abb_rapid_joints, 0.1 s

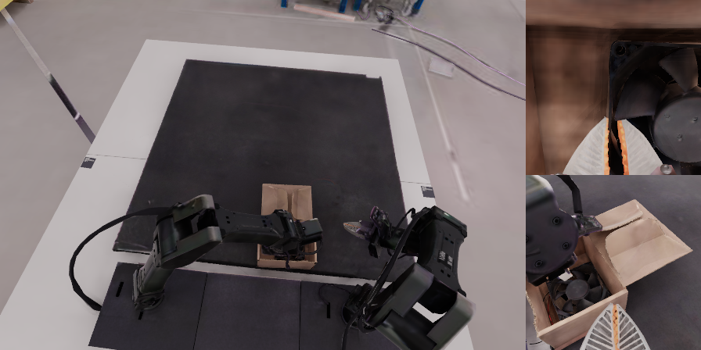R joints -31 71 44 -82 -60 -111, 193 -241 199, 38 80 -46, 90 -43 -1, 0. L joints -67 119 77 -45 -12 -72, 177 -61 31, 21 3 -98, 6 -100 -2, 6. Camera -99 -18 885, 53 2 -85, 8 -100 3
T_ROB_R: MoveAbsJ [-30.9,71.2,44.0,-82.2,-60.4,-111.3], vmax, fine, tool0;
T_ROB_R: g_MoveTo 0.0;
T_ROB_L: MoveAbsJ [-67.3,118.6,77.1,-45.3,-12.3,-71.9], vmax, fine, tool0;
T_ROB_L: g_MoveTo 6.3;

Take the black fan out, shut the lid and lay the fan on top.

T_ROB_L: MoveAbsJ [-67.3,111.7,76.8,-49.5,-12.3,-71.9], vmax, fine, tool0;
T_ROB_L: g_MoveTo 0.0;
